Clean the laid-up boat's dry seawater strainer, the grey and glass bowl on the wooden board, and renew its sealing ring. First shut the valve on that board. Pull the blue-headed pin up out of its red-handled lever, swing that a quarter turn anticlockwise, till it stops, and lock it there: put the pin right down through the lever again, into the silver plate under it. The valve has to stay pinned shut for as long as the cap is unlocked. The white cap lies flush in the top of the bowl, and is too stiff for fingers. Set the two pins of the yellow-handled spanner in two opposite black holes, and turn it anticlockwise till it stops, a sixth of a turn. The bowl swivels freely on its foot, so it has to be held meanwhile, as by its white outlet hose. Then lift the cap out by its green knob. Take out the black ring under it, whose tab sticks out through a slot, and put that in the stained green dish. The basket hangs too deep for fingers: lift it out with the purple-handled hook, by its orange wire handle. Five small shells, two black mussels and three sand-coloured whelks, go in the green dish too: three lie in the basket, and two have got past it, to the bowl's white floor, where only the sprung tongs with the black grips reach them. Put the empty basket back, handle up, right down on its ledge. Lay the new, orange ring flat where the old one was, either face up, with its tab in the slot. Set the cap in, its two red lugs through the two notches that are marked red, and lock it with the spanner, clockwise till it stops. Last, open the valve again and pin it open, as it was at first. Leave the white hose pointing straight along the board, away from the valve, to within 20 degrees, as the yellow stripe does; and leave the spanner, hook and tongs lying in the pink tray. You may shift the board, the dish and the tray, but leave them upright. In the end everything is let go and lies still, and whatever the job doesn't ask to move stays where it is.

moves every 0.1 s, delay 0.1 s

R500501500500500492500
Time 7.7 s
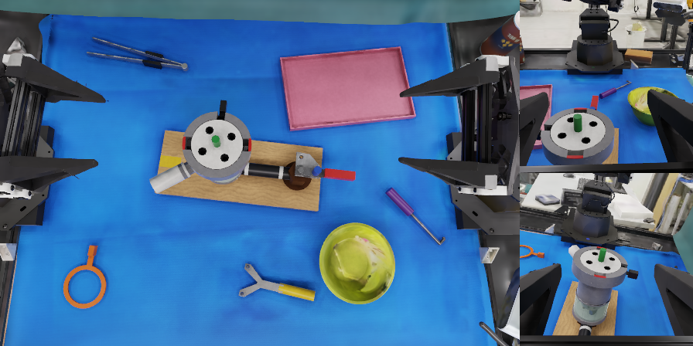C578 R545592283400500501501480598068 L462591281600501499499497400067

R500502500500500484500
R500497500500500481500
R500494499500499480500
R500494498500499479500
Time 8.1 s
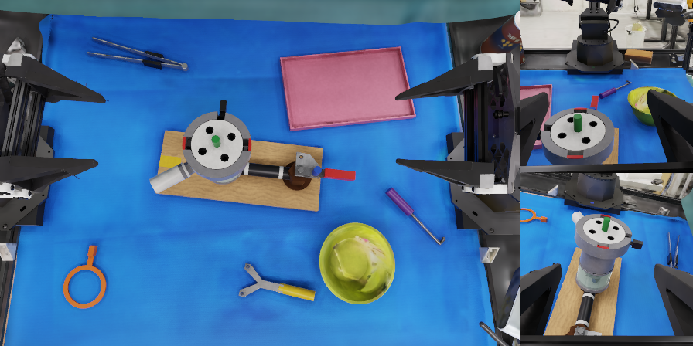C578 R545595283402521502498479598068 L462591281600501499499497400067

R500494498499500479500
R500495499499500479500
R500494499499500480500
R499495497499499479500
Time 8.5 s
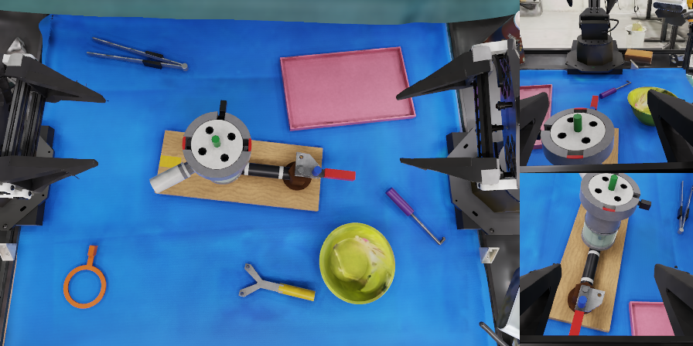C578 R546596284412547502492481598068 L462591281600501499499497400067

R499494498500500479500
R500494498500500480500
R500494499499500480500
R500494497499499480500
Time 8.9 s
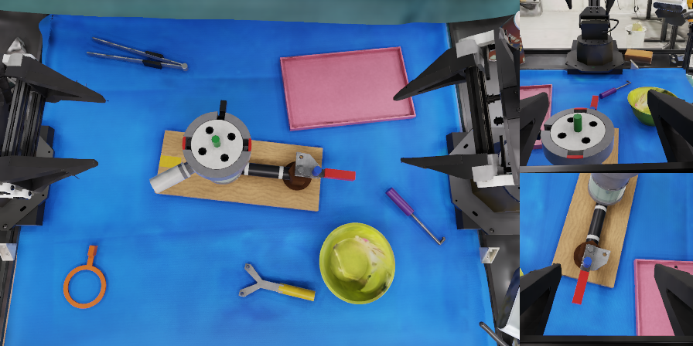C578 R546597284428570503488483598068 L462591281600501499499497400067

R500494497499500479500
R500494498500500479500
R501493498500500480500
R501493498500500480500
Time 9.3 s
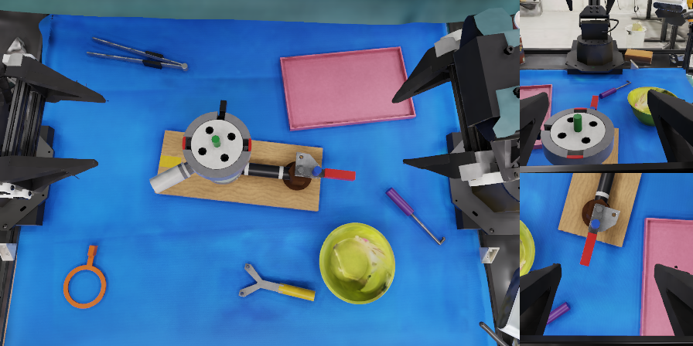C578 R547597284451587503484488598068 L462591281600501499499497400067

R501493498499500480500
R499497498497506486500
R498500498495512491500
R496503498494518496500
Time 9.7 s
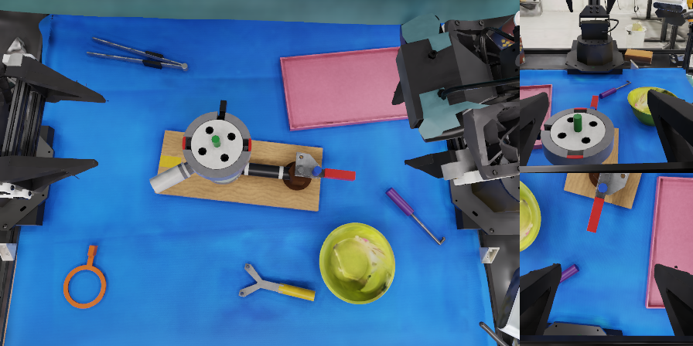C578 R547598284473596502486493599068 L462591281600501499499497400067

R495504499494520498500
R495505499494521499500
R495506500494522500500
R495507500494523500500
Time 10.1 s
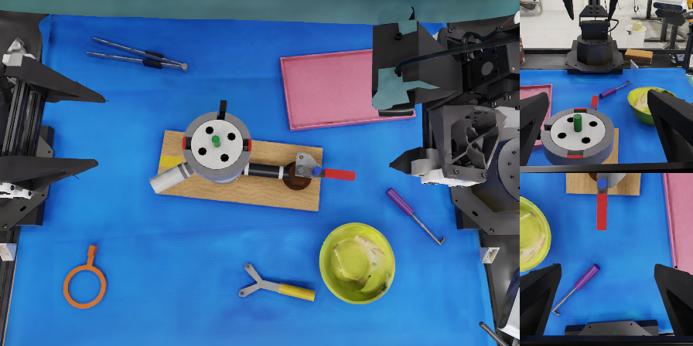C578 R546602283478598502511500599068 L462591281600501499499497400067

R495509500494522499500
R496510500495522499500
R496510500495522499500
R496509500495522499495
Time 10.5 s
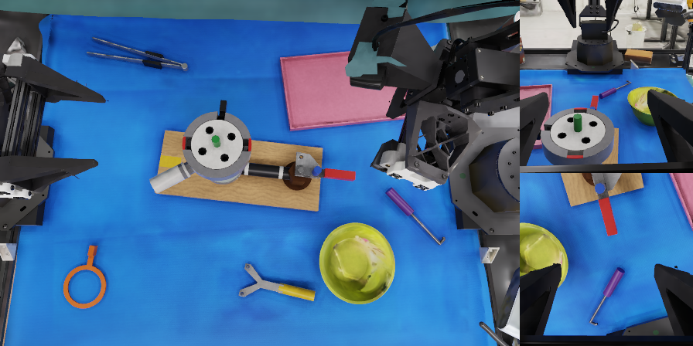C578 R544606283481598502538506592068 L462591281600501499499497400067

R496510500495522499495
R496509500495522499493
R496510500496522499495
R496509500496522499493
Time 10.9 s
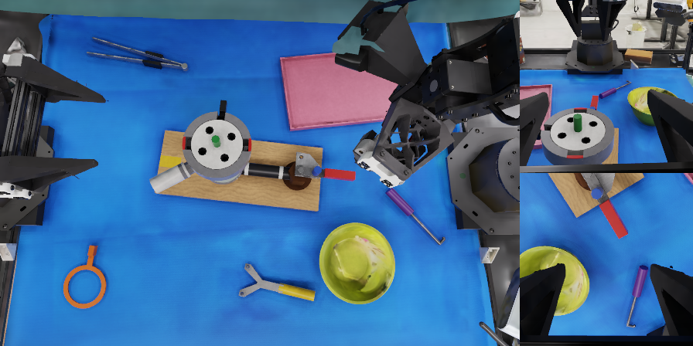C578 R542610284484599501562509578061 L462591281600501499499497400067

R496509500496522499495
R496510500496522499492
R496509501497522499494
R496509501497522498493
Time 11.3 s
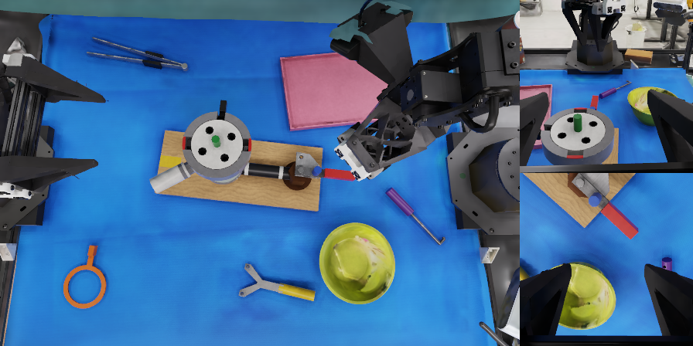C578 R540615283487599501582511557052 L462591281600501499499497400067

R496509501497522498495
R496509501497522499492
R496509501497523499494
R496509500497523499493
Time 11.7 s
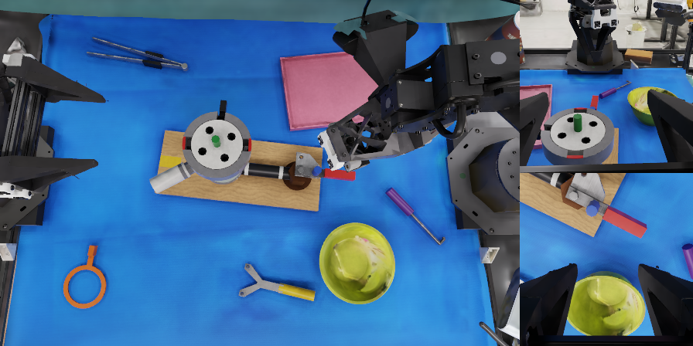C578 R538619284490599501595509531043 L462591281600501499499497400067

R497509501498523499495
R496509500498522499493
R497510500498522498495
R497509500498522498492
